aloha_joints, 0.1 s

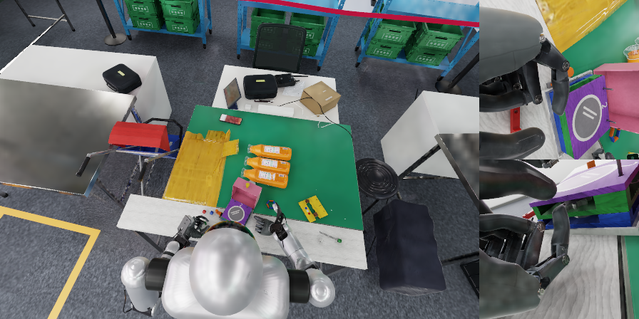R joints -16 -13 37 -76 -76 -26 38, 374 -105 48, 39 92 -2, 18 -10 -98, 9, tips 22 111 106, 9 122 135, -4 97 79, -24 102 82, -45 98 76. L joints 13 6 -11 -90 2 -15 -17, 294 140 119, 27 -96 -9, -95 -25 -19, 18, tips 4 -108 113, -4 -126 140, -11 -95 78, -31 -98 78, -52 -94 71. Camera -85 -23 1341, 54 2 -84, 8 -100 3
[0.232, 0.112, -0.184, -1.566, 0.034, -0.256, -0.292, 0.17, 0.004, -0.108, 0.113, -0.004, -0.126, 0.140, -0.011, -0.095, 0.078, -0.031, -0.098, 0.078, -0.052, -0.094, 0.071, -0.283, -0.227, 0.638, -1.332, -1.322, -0.456, 0.655, 0.09, 0.022, 0.111, 0.106, 0.009, 0.122, 0.135, -0.004, 0.097, 0.079, -0.024, 0.102, 0.082, -0.045, 0.098, 0.076]

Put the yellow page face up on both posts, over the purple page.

[0.232, 0.112, -0.184, -1.566, 0.034, -0.256, -0.292, 0.19, 0.005, -0.108, 0.112, -0.003, -0.125, 0.139, -0.011, -0.095, 0.078, -0.031, -0.098, 0.078, -0.052, -0.094, 0.071, -0.275, -0.237, 0.634, -1.337, -1.326, -0.447, 0.656, 0.11, 0.022, 0.111, 0.106, 0.009, 0.122, 0.134, -0.004, 0.097, 0.079, -0.024, 0.102, 0.082, -0.045, 0.098, 0.076]
